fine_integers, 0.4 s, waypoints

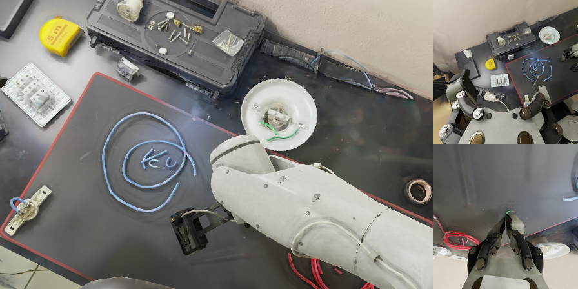R 352 35 26, 0 0 -100, 64 77 0, 2. L 355 449 288, 76 -31 -57, -38 -92 -1, 121. Camera 197 6 955, 25 12 -96, 43 -90 0
35215,3534,2644,-10664,-29502,-41,198,35483,44874,28810,25832,-5218,13614,12060

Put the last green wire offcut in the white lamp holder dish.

35447,3613,4843,-10666,-29567,-168,0,35483,44874,28810,25832,-5218,13614,12060
